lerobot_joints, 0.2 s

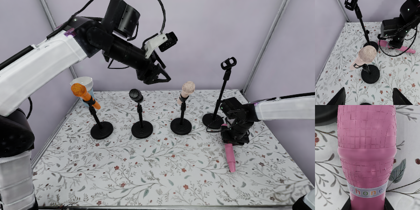R joints 21 100 56 -38 6 31, 304 -302 21, 18 -5 -98, -18 -98 1, 33. L joints -43 114 134 -57 20 28, 335 -2 363, 31 -76 -57, -95 -23 -20, 61. Camera -91 9 579, 77 2 -64, 2 -100 -1
{"right_j1.pos": 20.8, "right_j2.pos": 99.5, "right_j3.pos": 56.2, "right_j4.pos": -38.0, "right_j5.pos": 5.7, "right_j6.pos": 30.7, "right_grip.pos": 36, "left_j1.pos": -43.5, "left_j2.pos": 114.3, "left_j3.pos": 133.8, "left_j4.pos": -57.3, "left_j5.pos": 20.0, "left_j6.pos": 28.0, "left_grip.pos": 66}

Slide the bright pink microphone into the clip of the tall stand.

{"right_j1.pos": 21.9, "right_j2.pos": 97.3, "right_j3.pos": 59.9, "right_j4.pos": -45.6, "right_j5.pos": 5.9, "right_j6.pos": 33.0, "right_grip.pos": 29, "left_j1.pos": -43.5, "left_j2.pos": 114.3, "left_j3.pos": 133.8, "left_j4.pos": -57.3, "left_j5.pos": 20.0, "left_j6.pos": 28.0, "left_grip.pos": 65}
